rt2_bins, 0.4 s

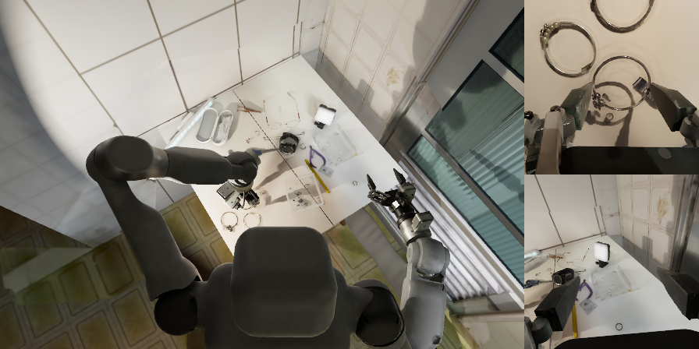R 425 -331 214, 93 26 -25, 27 -96 -2, 88. L 379 107 37, 1 0 -100, 67 75 0, 65. Camera -39 25 1252, 39 2 -92, 3 -100 -1

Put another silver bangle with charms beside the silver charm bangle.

0 128 128 128 128 128 128 0 118 111 128 129 128 71 186
